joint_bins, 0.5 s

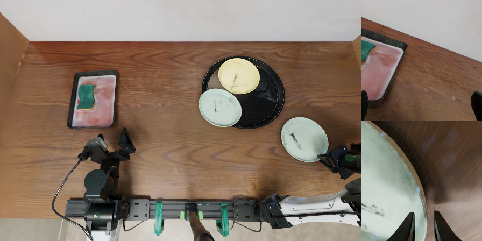R joints -64 108 64 -50 -20 -5, 184 -503 29, 29 18 -94, -82 -46 -34, 17. L joints -1 0 0 -8 -5 -19, 241 266 160, 99 9 -14, 13 -94 31, 92. Camera 63 35 789, 34 1 -94, 1 -100 0

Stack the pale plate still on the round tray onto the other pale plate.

126 119 142 103 128 125 123 128 128 128 128 128 128 255
